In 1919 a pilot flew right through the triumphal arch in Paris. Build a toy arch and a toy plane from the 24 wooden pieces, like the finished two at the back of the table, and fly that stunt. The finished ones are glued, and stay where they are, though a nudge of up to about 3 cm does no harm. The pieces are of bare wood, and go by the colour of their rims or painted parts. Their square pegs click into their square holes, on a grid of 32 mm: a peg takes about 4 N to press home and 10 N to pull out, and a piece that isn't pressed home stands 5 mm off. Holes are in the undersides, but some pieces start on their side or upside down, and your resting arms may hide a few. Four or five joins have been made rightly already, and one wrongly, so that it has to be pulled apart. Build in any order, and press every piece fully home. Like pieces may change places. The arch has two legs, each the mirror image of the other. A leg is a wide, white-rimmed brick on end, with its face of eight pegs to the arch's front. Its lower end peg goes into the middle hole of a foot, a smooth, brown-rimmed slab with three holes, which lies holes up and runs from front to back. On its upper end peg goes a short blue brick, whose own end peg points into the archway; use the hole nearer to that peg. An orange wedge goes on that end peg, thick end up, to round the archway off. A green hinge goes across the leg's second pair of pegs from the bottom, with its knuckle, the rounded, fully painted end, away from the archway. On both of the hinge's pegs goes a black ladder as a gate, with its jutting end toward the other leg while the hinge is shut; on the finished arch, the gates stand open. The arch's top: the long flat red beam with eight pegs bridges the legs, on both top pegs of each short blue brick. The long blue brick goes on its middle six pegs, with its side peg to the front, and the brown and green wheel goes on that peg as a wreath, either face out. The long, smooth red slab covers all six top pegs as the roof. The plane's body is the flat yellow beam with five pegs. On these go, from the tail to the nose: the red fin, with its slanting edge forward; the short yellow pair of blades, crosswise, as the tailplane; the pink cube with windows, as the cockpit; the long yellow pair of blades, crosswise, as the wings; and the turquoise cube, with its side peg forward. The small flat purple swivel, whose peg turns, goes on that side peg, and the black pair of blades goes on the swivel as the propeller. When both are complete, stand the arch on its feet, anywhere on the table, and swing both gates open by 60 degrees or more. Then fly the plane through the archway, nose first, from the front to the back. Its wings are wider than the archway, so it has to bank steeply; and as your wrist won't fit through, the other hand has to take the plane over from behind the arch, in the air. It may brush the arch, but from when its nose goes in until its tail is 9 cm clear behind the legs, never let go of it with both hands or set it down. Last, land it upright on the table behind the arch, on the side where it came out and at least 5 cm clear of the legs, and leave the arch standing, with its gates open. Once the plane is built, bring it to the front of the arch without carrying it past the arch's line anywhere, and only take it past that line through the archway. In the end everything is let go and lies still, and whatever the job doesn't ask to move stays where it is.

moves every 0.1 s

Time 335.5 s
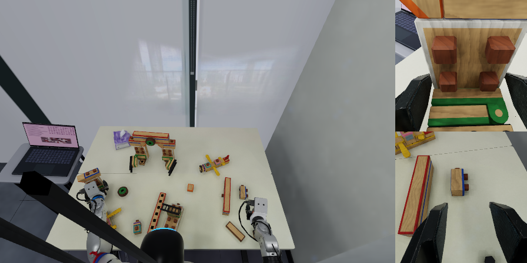C547 R569713338510556582599502487042e562685257 L373729372452529583586499550073e413704292

R514514488503501503506 L504491494
R519521479504500502500 L506484492
R519524475504499500500 L507479492
R516522475503499499500 L506479492
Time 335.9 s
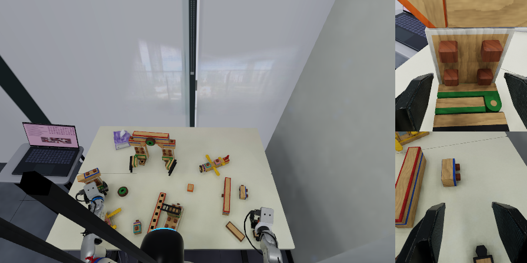C547 R575720331509553585599506486046e559690250 L375726369452530582587501550073e409703287

R512521474502497498500 L508476490
R508522471501495497500 L509472486
R507523469500494496500 L510469485
R502527470500493496500 L519473486502500497475
